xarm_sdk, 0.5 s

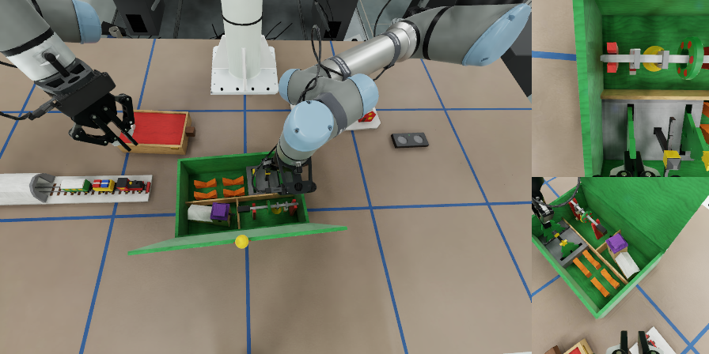R 504 -259 252, 22 26 -94, 76 -65 -1, 15. L 503 102 98, -22 -2 -98, 7 -100 0, 6. Camera 804 7 707, -41 7 -91, 6 100 5
right.set_servo_cartesian([503.9, -259.2, 252.3, -179.7, -19.9, 49.1])
right.set_gripper_position(146)
left.set_servo_cartesian([502.8, 101.9, 98.0, 179.9, 12.6, 4.0])
left.set_gripper_position(60)

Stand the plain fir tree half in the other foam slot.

right.set_servo_cartesian([504.1, -259.3, 252.4, -179.7, -19.9, 49.1])
right.set_gripper_position(151)
left.set_servo_cartesian([503.0, 101.4, 93.6, 179.9, 12.6, 4.1])
left.set_gripper_position(0)
